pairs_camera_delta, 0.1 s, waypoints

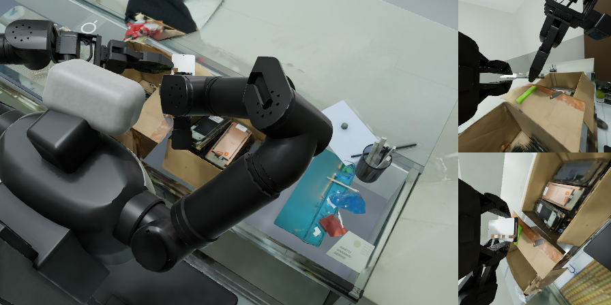R -123 -169 1190, -10 -18 98, -99 -2 -11, 64. L -162 -232 1192, 92 9 38, -39 24 89, 13. Camera 1216, 0 -50 -87

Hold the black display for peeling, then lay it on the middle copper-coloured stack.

R: position x=+0 y=+0 z=-1 rotation rx=-0.1 ry=+0.2 rz=-0.4 grip=-12 | L: position x=+0 y=+0 z=+0 rotation rx=-0.1 ry=+0.0 rz=+0.0 grip=+5
